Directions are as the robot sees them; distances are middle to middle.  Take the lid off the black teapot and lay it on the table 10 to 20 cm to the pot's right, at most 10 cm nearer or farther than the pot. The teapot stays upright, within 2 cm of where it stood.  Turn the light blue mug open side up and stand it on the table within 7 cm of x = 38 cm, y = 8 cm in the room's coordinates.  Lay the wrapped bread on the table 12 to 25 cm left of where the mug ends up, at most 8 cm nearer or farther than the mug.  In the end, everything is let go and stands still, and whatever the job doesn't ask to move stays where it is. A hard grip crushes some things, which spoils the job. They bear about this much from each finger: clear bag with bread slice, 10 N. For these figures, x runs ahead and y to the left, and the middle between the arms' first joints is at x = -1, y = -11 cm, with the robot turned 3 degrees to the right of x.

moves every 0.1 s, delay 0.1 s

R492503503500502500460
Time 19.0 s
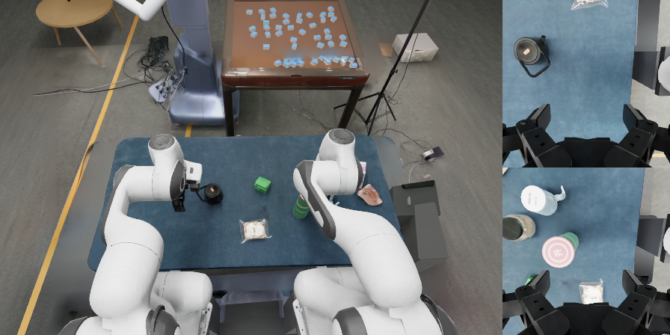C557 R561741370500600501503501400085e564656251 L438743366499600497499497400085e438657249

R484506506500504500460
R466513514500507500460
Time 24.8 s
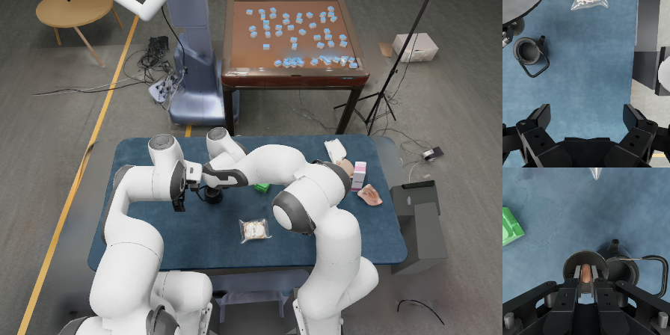C557 R474785407501600500416501446010e539664327 L438743366499600497499497400085e438657249

R550527497
R529544499
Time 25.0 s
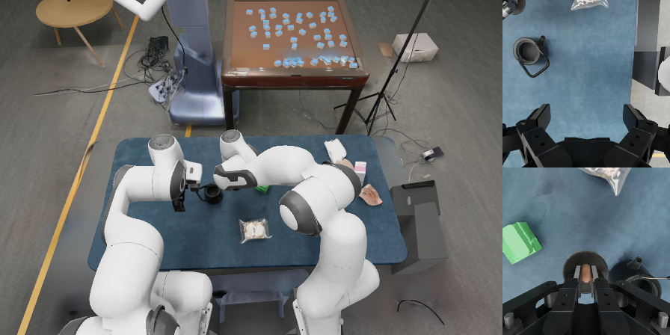C557 R486789407501600499416501445010e542662326 L438743366499600497499497400085e438657249

R510553499
R496549500
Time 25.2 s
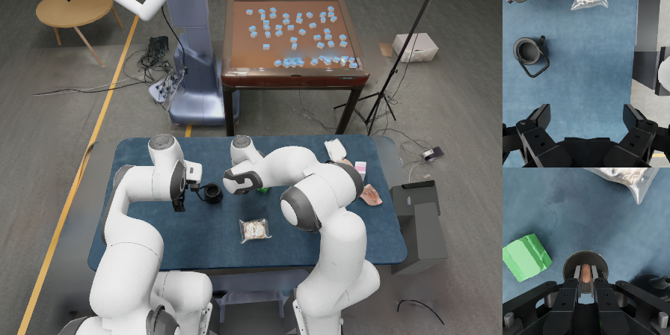C557 R492799406501600499416500445010e543664329 L438743366499600497499497400085e438657249

R497537501
R500516504
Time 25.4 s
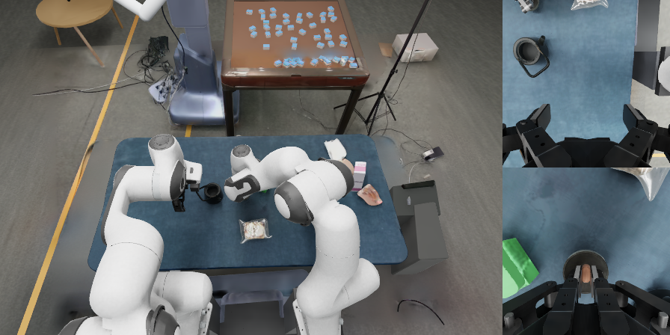C557 R491810406500600499416500445010e540669335 L438743366499600497499497400085e438657249

R499510502
R498505501501500500514
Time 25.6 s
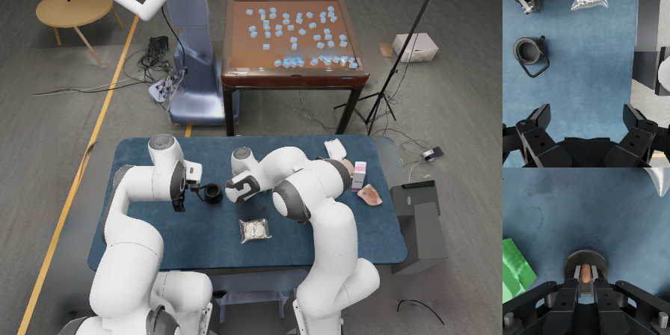C557 R491813406500600499416500445010e539671337 L438743366499600497499497400085e438657249

R499501501501500500508
R500497501500500500508
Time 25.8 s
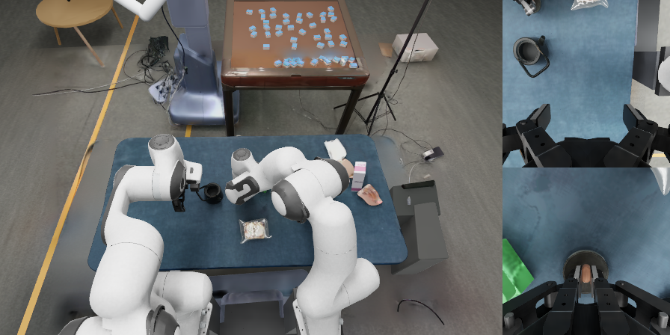C557 R491814406500600500416500445014e539672338 L438743366499600497499497400085e438657249

R500498500
R500498499
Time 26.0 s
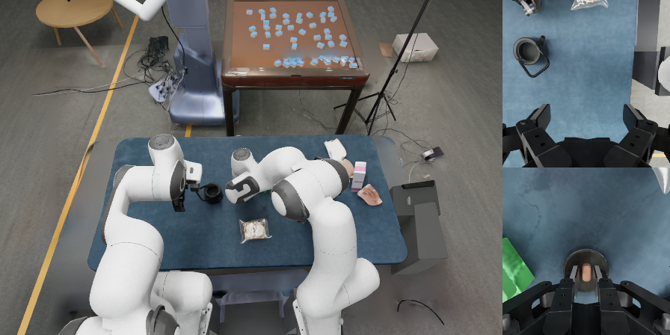C557 R491814406500600500416500445018e539672337 L438743366499600497499497400085e438657249

R499498500
R499498500
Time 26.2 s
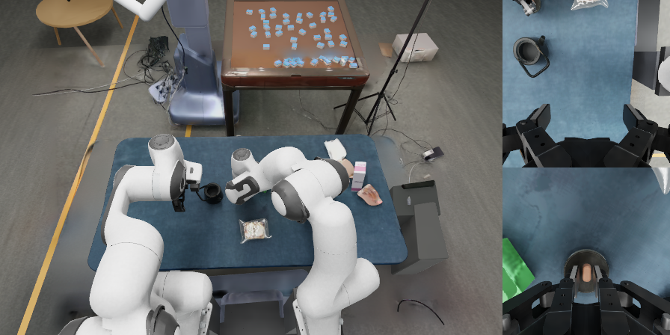C557 R491814407500600500416500445018e539672337 L438743366499600497499497400085e438657249

hold
hold
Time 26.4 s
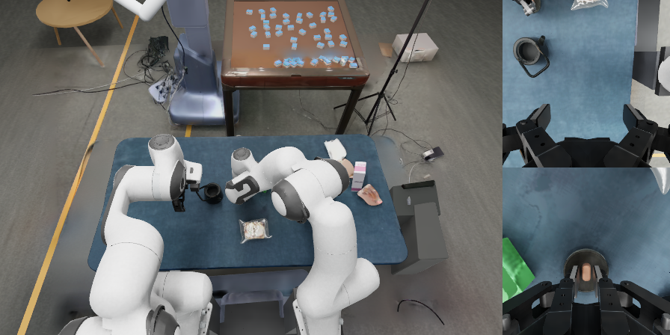C557 R491814406500600500416500445018e539671337 L438743366499600497499497400085e438657249

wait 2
R500489500
R500477500
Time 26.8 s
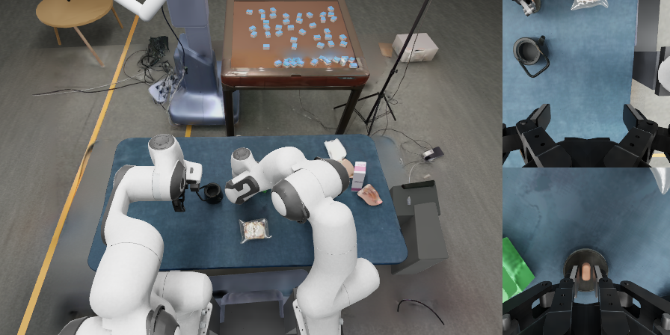C557 R491814406500600500416500445018e539671337 L438743366499600497499497400085e438657249

R502457501500495500500
R504446501500490500500
